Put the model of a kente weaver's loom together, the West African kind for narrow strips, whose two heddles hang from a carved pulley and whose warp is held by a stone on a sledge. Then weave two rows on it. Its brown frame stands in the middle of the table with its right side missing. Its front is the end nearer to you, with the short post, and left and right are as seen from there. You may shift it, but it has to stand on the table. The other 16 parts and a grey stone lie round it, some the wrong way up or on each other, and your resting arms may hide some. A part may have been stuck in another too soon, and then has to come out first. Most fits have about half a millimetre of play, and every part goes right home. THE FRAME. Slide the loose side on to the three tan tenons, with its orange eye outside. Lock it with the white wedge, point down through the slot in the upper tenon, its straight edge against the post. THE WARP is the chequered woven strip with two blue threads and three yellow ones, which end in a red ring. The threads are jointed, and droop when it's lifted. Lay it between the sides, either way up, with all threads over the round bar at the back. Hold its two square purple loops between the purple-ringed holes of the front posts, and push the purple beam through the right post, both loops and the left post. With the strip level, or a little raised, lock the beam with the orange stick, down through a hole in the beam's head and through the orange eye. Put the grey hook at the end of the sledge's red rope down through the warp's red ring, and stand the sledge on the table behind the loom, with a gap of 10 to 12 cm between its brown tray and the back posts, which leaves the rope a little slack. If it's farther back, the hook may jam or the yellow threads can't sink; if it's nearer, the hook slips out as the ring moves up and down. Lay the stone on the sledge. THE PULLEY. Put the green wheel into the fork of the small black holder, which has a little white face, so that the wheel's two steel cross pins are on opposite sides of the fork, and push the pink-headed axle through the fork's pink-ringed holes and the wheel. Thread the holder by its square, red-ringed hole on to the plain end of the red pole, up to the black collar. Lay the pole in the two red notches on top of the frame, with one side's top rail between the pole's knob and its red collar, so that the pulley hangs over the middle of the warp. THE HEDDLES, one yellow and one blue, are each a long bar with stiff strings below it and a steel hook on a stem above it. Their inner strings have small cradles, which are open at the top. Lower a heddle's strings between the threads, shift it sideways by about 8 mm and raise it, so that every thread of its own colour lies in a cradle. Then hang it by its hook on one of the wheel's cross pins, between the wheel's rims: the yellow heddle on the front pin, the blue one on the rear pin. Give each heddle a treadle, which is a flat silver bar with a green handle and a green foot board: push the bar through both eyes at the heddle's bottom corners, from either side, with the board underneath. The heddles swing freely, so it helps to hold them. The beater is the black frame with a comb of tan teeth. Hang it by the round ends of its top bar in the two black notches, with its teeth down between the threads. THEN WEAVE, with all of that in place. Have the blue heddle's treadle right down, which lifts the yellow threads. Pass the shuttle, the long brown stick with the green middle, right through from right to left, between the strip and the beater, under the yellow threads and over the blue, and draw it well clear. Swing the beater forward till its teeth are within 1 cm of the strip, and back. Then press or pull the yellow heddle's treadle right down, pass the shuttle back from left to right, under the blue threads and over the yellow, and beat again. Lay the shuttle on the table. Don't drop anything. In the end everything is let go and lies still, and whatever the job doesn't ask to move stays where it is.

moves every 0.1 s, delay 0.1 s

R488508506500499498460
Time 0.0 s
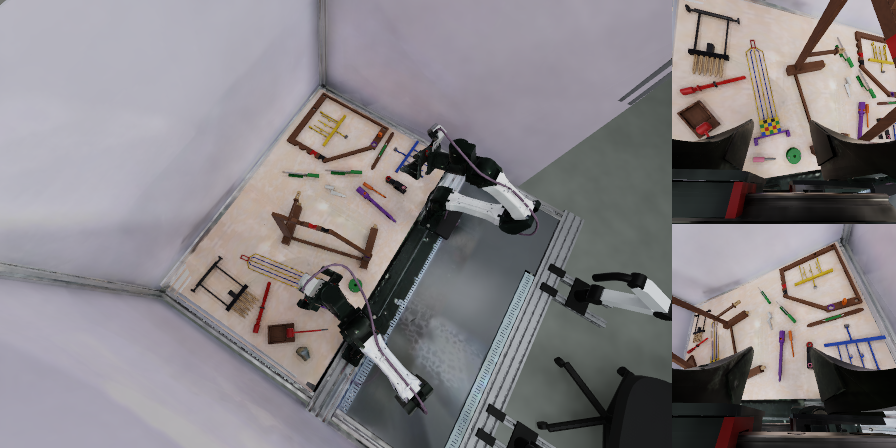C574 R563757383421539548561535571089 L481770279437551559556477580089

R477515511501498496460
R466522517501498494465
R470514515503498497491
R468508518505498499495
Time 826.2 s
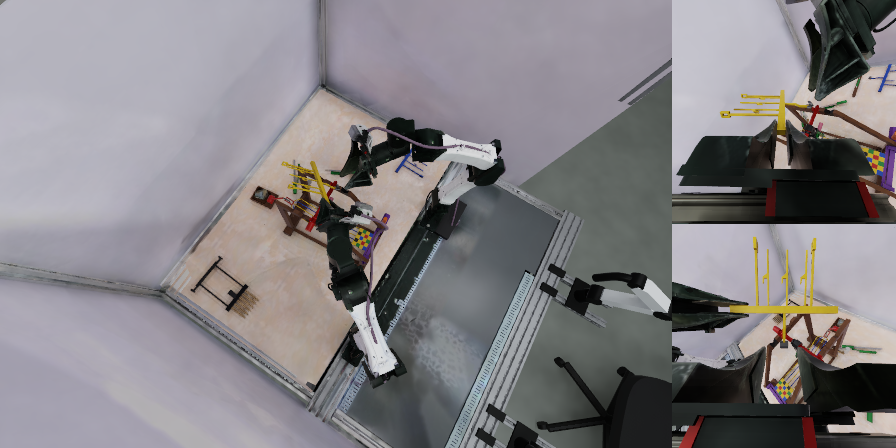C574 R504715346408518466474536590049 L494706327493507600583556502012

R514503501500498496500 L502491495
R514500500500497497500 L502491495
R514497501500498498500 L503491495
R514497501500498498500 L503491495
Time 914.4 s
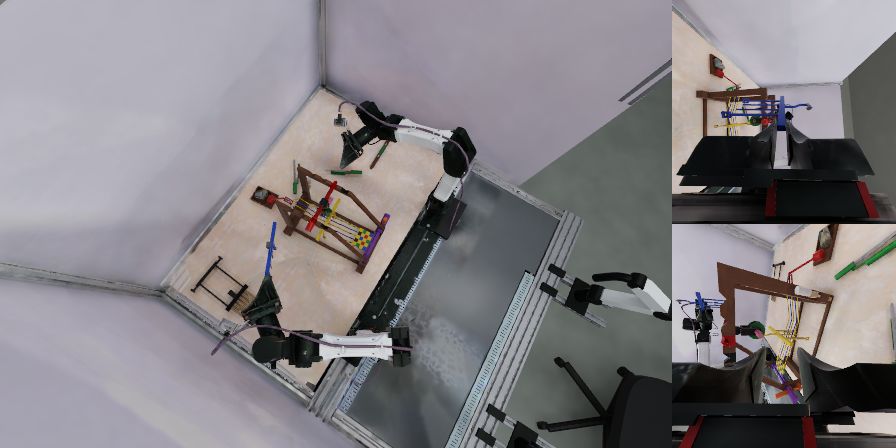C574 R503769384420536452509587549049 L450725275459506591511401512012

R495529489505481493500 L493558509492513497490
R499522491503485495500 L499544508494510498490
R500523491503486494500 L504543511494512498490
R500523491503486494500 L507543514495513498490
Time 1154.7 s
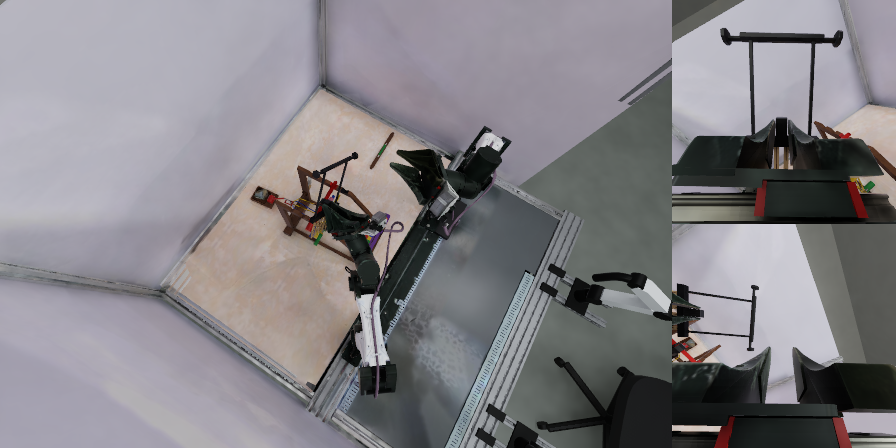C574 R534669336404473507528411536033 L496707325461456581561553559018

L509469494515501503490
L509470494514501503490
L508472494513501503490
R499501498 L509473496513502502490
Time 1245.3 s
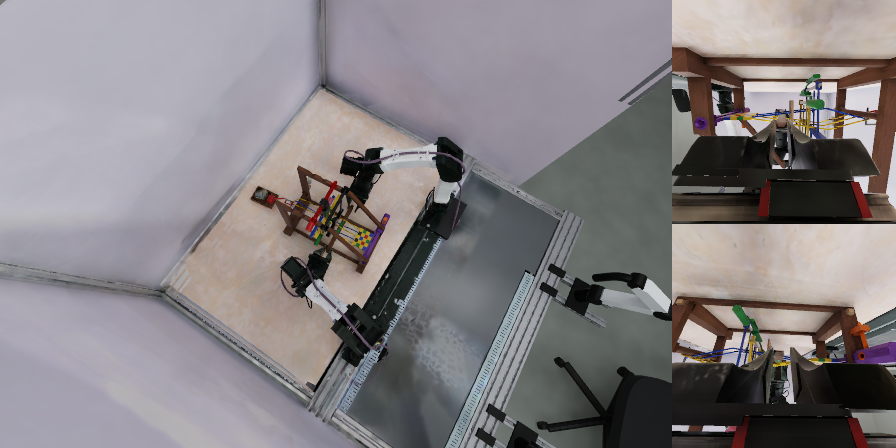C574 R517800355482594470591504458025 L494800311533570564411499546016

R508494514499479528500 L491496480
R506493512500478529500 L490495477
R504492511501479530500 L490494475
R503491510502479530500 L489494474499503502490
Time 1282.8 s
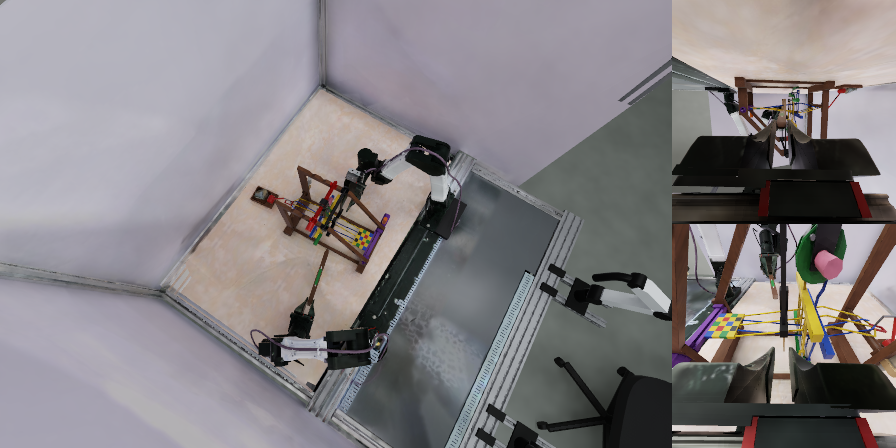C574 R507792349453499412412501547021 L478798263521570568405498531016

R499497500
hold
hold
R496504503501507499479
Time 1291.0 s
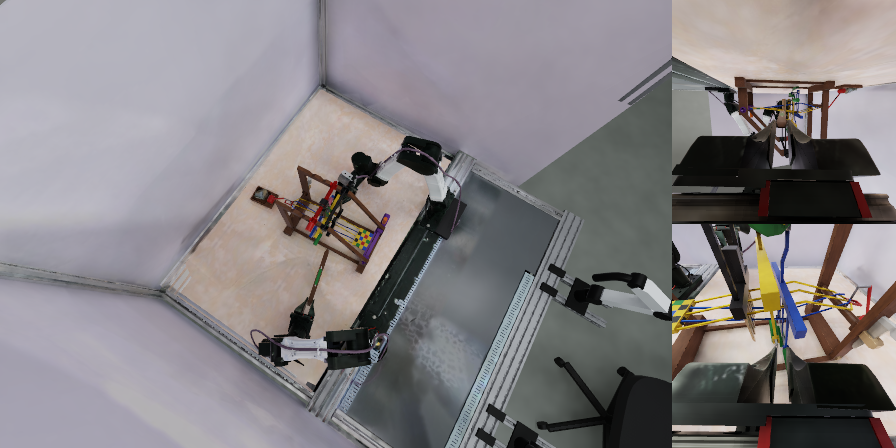C574 R497802355437506422422497562014 L478798263521570568405498531016

R509509496497485497500
R511510495497490495500
R512510495497494495500
R510508496498496496500
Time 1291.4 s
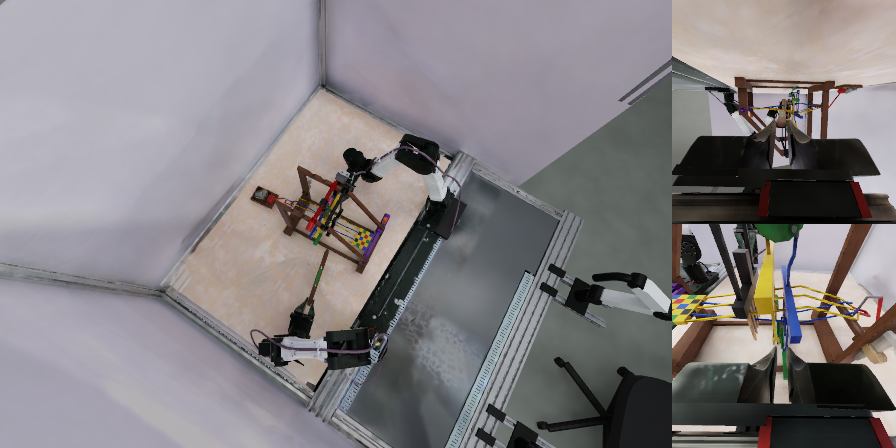C574 R497802355447505415415497553014 L478798263521570568405498531016

R508506498498498497500
R507505499498498497500
R506505499498498497500
R506505499499498497500
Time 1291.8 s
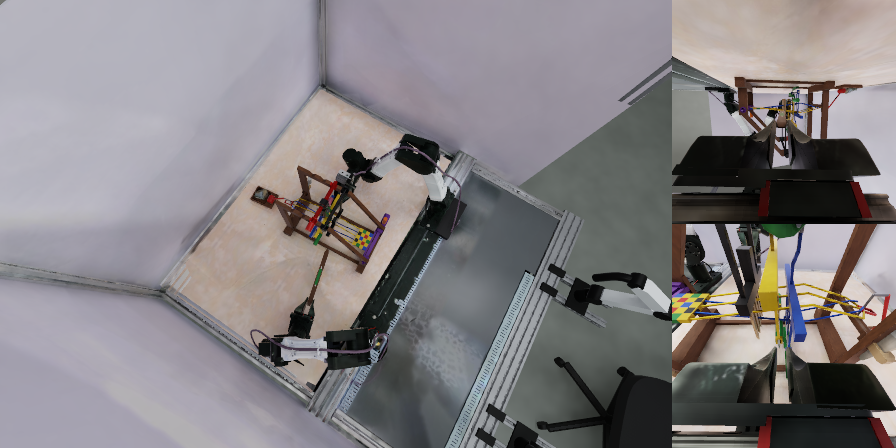C574 R498803354448505414414498552014 L478798263521570568405498531016

R506505499499499497500
R506504499498499497500
R505503499498499498500
R505503499
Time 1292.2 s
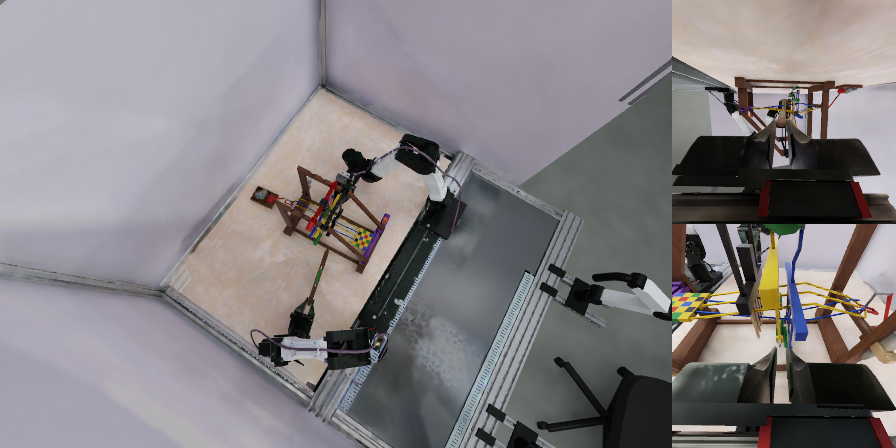C574 R498803354449505414414498551014 L478798263521570568405498531016

R506504499499499497500
R506505499498499497500
R507505499498499496500
R506504499498499497500
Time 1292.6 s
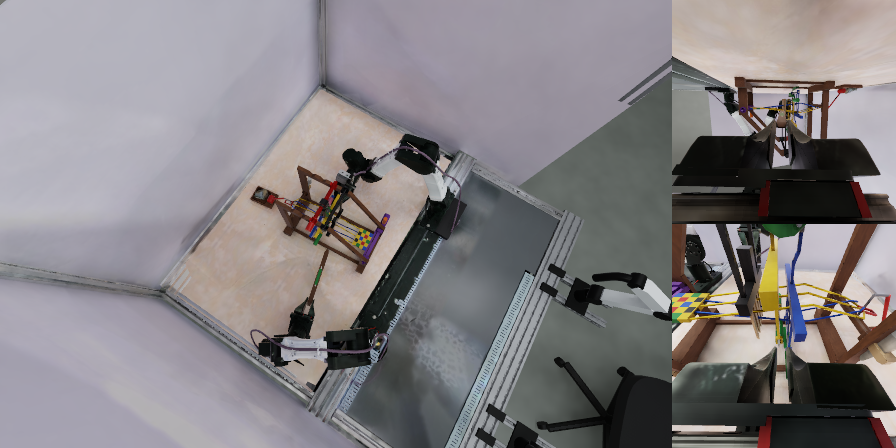C574 R498803354449505414414497551014 L478798263521570568405498531016

R506505499498499497500
R506505499498499497500
R506505499498499497500
R507505499498499497500
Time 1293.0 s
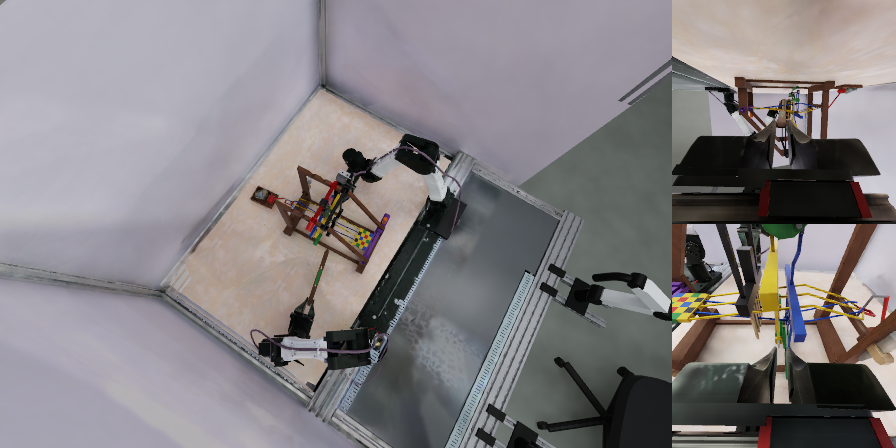C574 R498802354449505414414497551014 L478798263521570568405498531016

R507506499498499496500
R507506499498499496500
R507506499498499496500
R507506499498499496500
R507506499498499496500
R507506499498499496500
R507506498498499496500
R507506499498499496500
R507506499498499496500
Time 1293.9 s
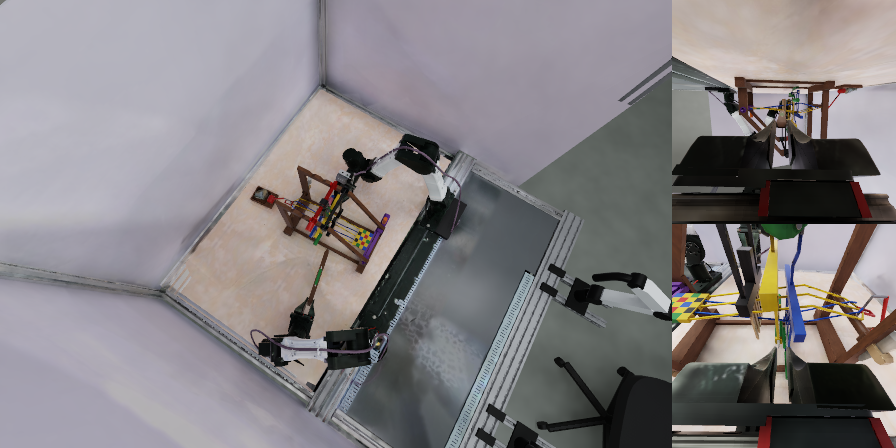C574 R498802354449504414414497551014 L478798263521570568405498531016

R507505499498499496500
R506505498498499497500
R506505498499498497500
R506504498499499497500
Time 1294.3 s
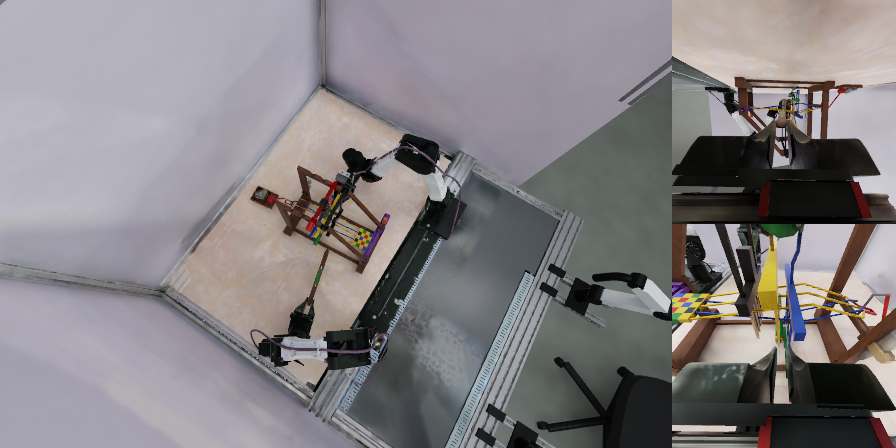C574 R498803354449505414414498551014 L478798263521570568405498531016

R506504498499499497500
R504502499
R504502499
R504502499
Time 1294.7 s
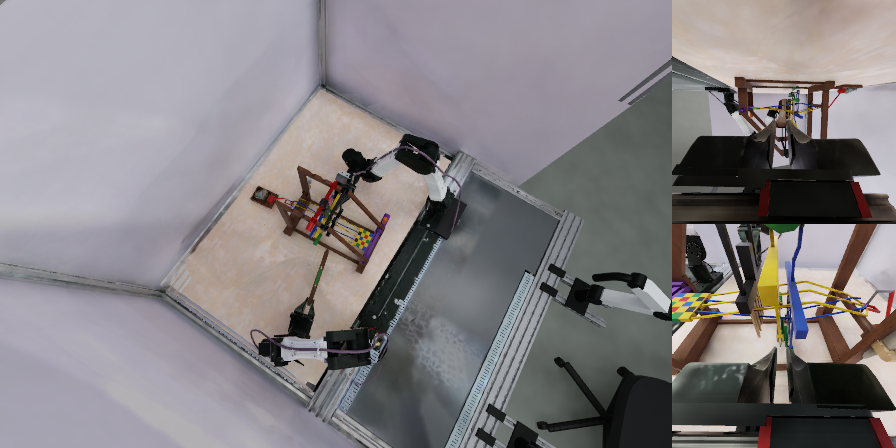C574 R498803354449505414414500551014 L478798263521570568405498531016

R504501499
R504501499
R504501499
R504501499
R504501499
R504501499
R503500499
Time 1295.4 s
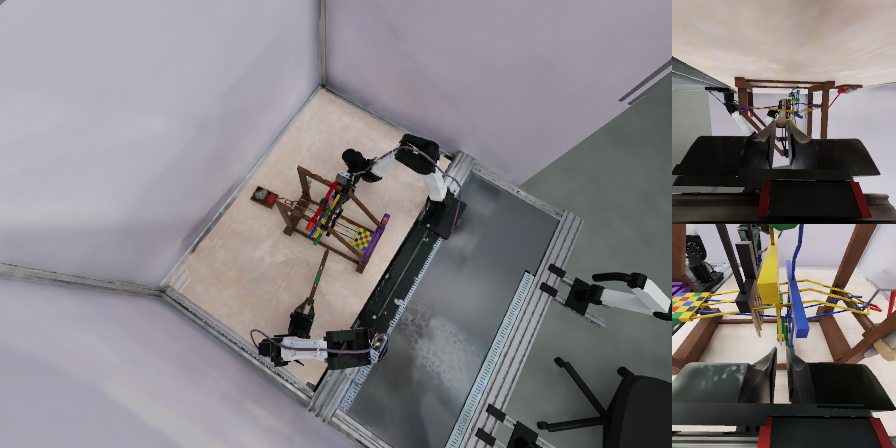C574 R499804354449505414414500551014 L478798263521570568405498531016

R503500499
R502499499
R502499499
R502499499
R502499500
R502499499
R502499500
R502499500
R502499500
R502499500
R500499497
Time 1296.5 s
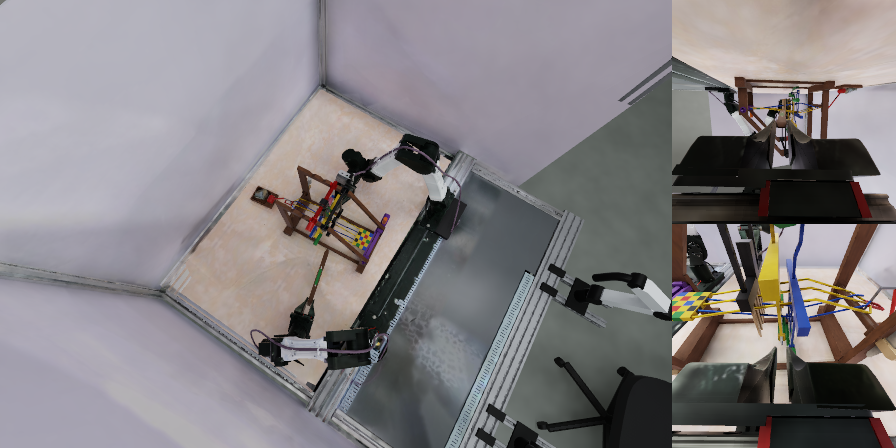C574 R499804354449505414414501551014 L478798263521570568405498531016

R499498494
R498498493
R497498492
R496499491
R496500490
R496501490
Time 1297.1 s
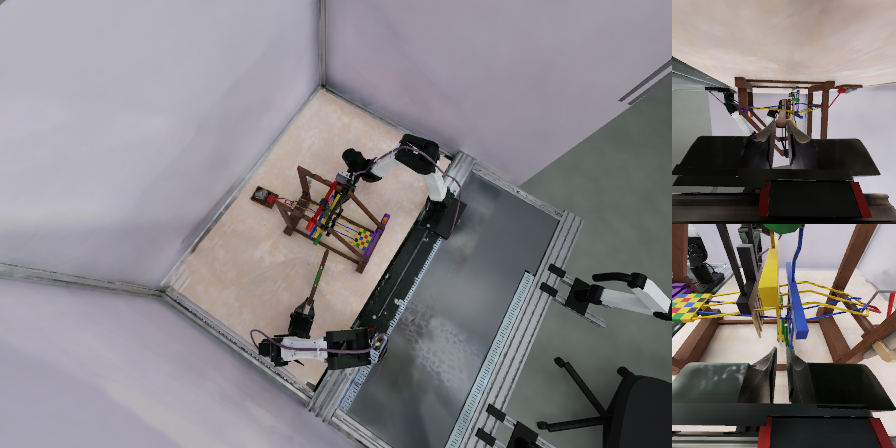C574 R498803354449505414414500551014 L478798263521570568405498531016

R496503491
R497503493
R497504493
R498505494
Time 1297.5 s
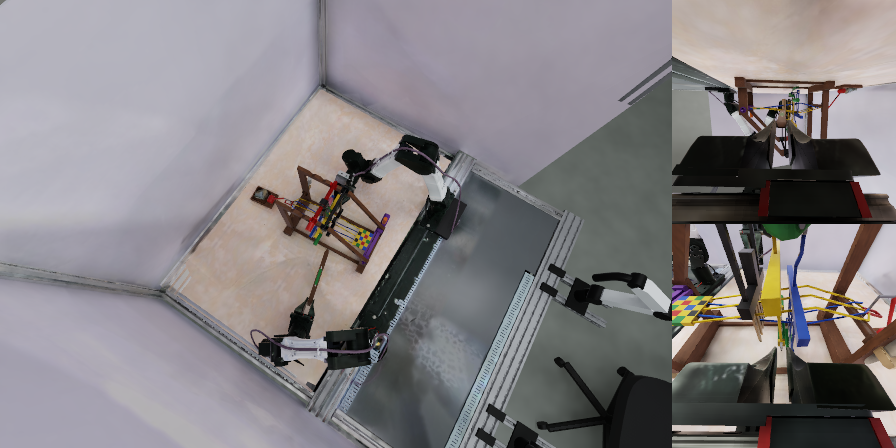C574 R498802353450504414414499550014 L478798263521570568405498531016

R498505494
R498505494
R498505494
R498505494
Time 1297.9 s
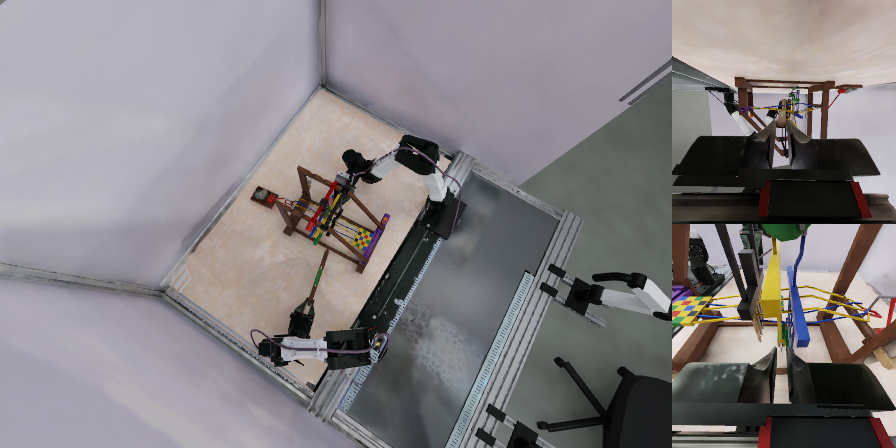C574 R498802353450504414414499550014 L478798263521570568405498531016

R499505495
R499504498
R499503500
R499503501
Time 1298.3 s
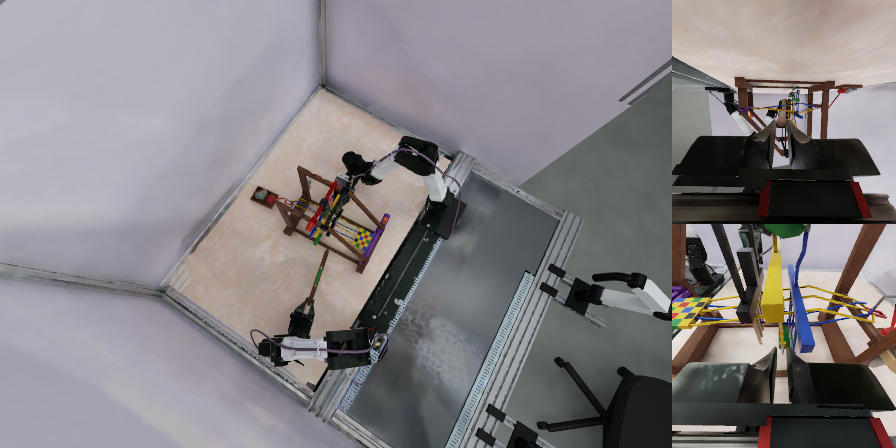C574 R497803351449505414414500551014 L478798263521570568405498531016

R500502501
R500502501
R500502500
R500502501
R500502500
R500502500
R500502500
R500502500
R500502500
R500502500
R500502500
hold
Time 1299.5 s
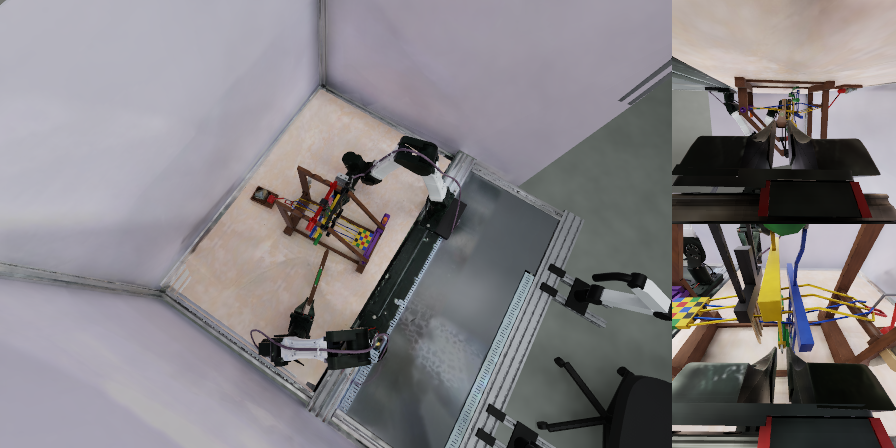C574 R497803351449505414414501551014 L478798263521570568405498531016

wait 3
R499499499
R498500497
R498500497
R498500498
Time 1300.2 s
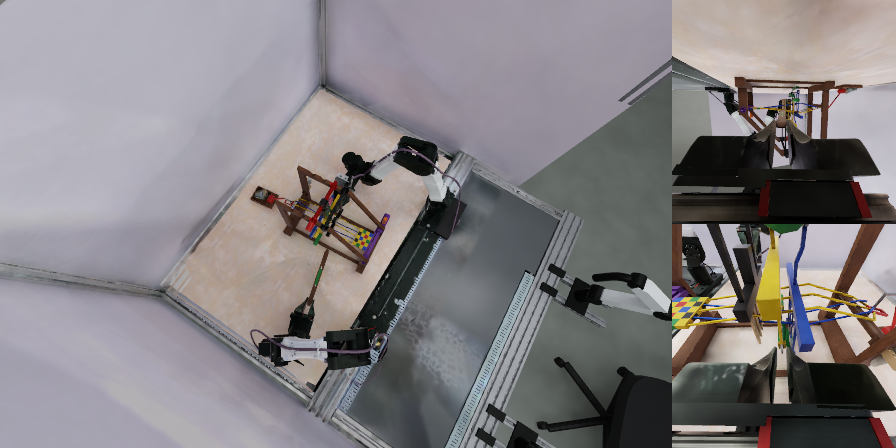C574 R497804351449505414414501551014 L478798263521570568405498531016

hold
hold
hold
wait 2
R499499500500500501486
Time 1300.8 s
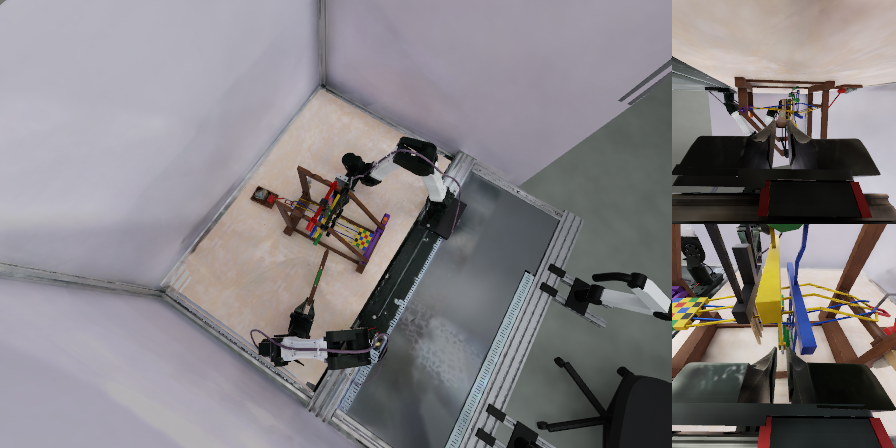C574 R497804350449505414414501551014 L478798263521570568405498531016

R499499500500500501486
R499499500500500501492
hold
hold
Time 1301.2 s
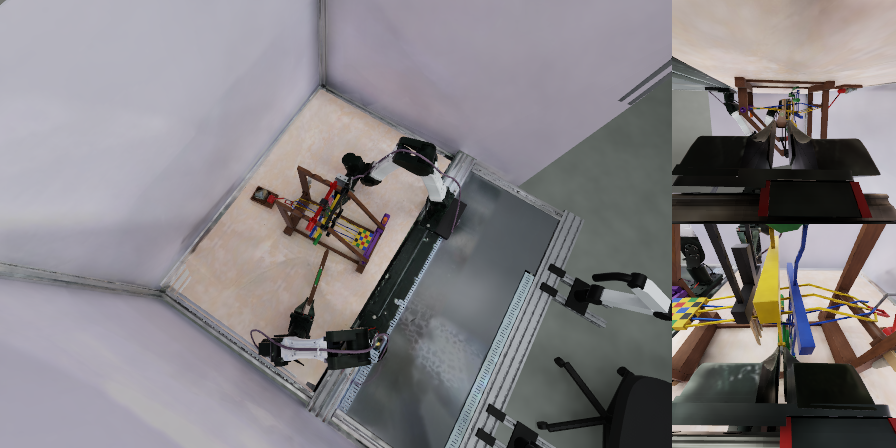C574 R497804350449505414414501551004 L478798263521570568405498531016

hold
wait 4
R502502499
R504504498
R506507497
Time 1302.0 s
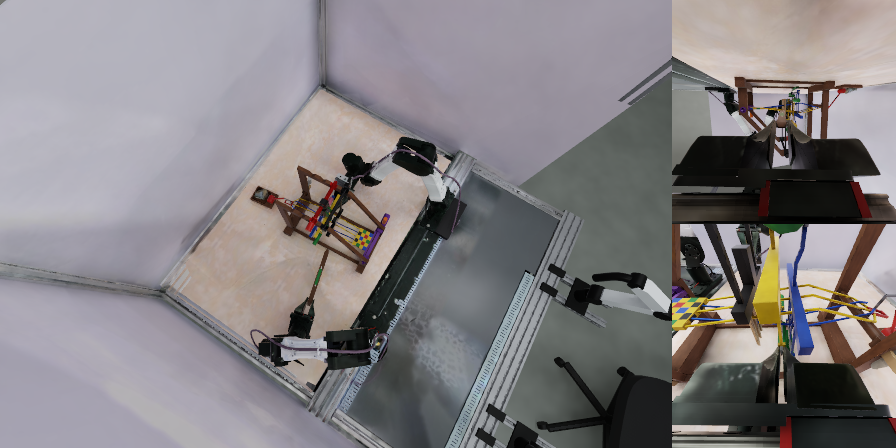C574 R497804350449505414414500551004 L478798263521570568405498531016

R507509497
R507511497
R507512497
R506513497
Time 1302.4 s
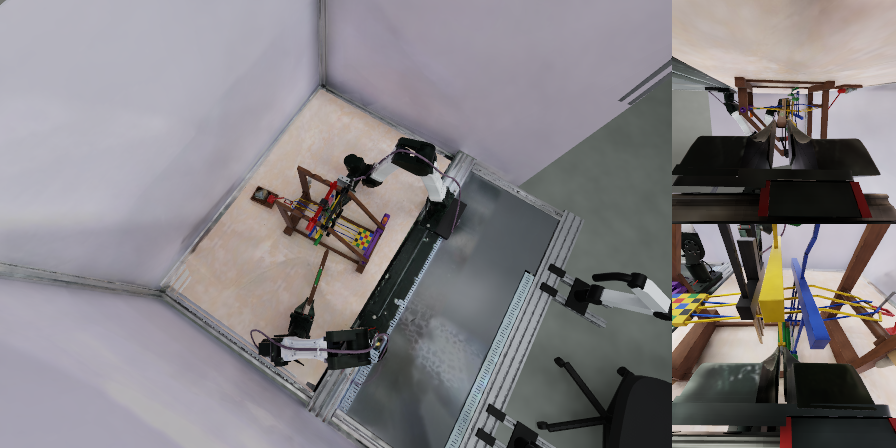C574 R498805350449505414414498551004 L478798263521570568405498531016

R506512497
R505512497
R504513498
R503512499
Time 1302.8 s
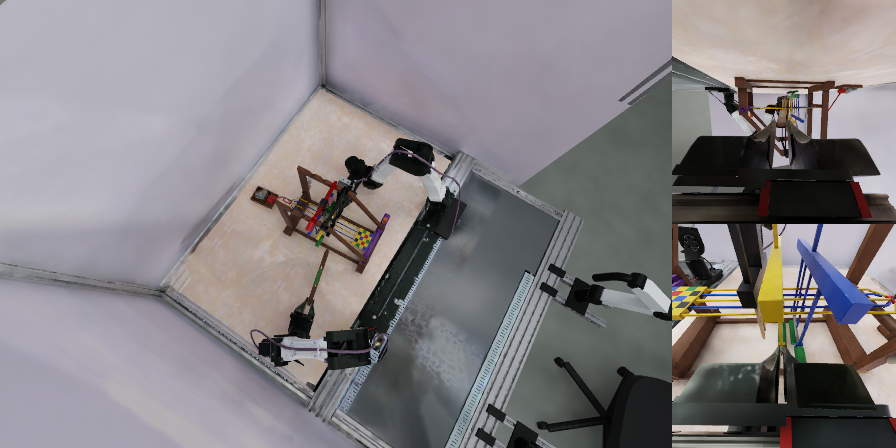C574 R499808349449505414414499551004 L478798263521570568405498531016

R503512499
R503509499
R502509499
R502509500
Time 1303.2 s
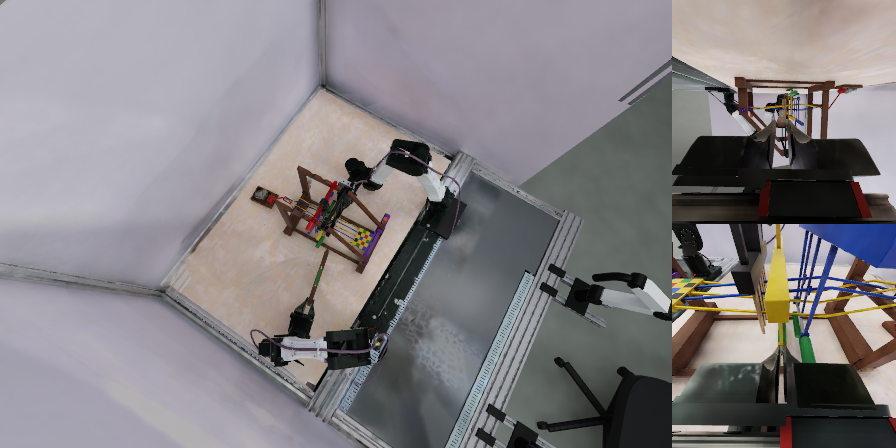C574 R499811349449505414414499551004 L478798263521570568405498531016

R502508500
R502506500
R502504500
R502503500
